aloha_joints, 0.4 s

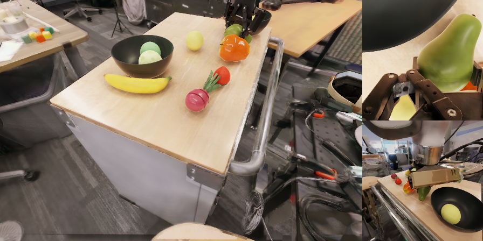R joints -7 2 -17 -138 26 141 -98, 473 -159 34, 16 23 -96, -80 59 1, 61. Camera 389 460 294, 27 -60 -75, -92 -40 -1
[-0.116, 0.028, -0.297, -2.416, 0.457, 2.455, -1.718, 0.70]

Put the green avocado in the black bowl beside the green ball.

[-0.106, -0.062, -0.270, -2.361, 0.349, 2.349, -1.562, 0.24]
